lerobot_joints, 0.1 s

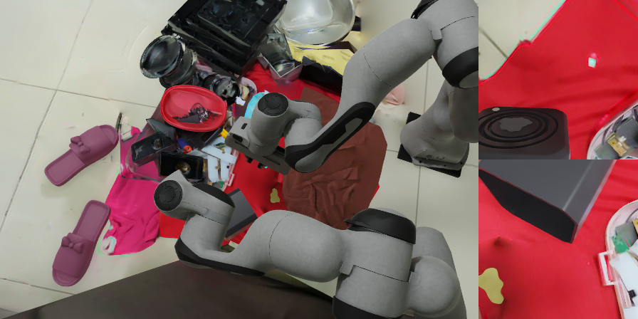R joints 13 17 17 -129 12 154 -16, 485 54 163, 4 23 -97, 99 -16 1, 22. L joints 26 25 -27 -113 4 130 -11, 590 237 169, -11 -14 -98, 81 -59 0, 76. Camera 401 431 1376, 10 -29 -95, -94 -33 0
{"right_j1.pos": 13.5, "right_j2.pos": 17.2, "right_j3.pos": 17.4, "right_j4.pos": -128.9, "right_j5.pos": 11.8, "right_j6.pos": 153.9, "right_j7.pos": -16.0, "right_grip.pos": 29, "left_j1.pos": 26.5, "left_j2.pos": 25.5, "left_j3.pos": -27.2, "left_j4.pos": -113.0, "left_j5.pos": 4.3, "left_j6.pos": 129.5, "left_j7.pos": -11.1, "left_grip.pos": 98}

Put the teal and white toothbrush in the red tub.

{"right_j1.pos": 6.3, "right_j2.pos": 19.2, "right_j3.pos": 18.9, "right_j4.pos": -129.0, "right_j5.pos": 11.8, "right_j6.pos": 151.6, "right_j7.pos": -34.8, "right_grip.pos": 30, "left_j1.pos": 26.5, "left_j2.pos": 25.5, "left_j3.pos": -27.2, "left_j4.pos": -113.0, "left_j5.pos": 4.3, "left_j6.pos": 129.5, "left_j7.pos": -11.1, "left_grip.pos": 100}
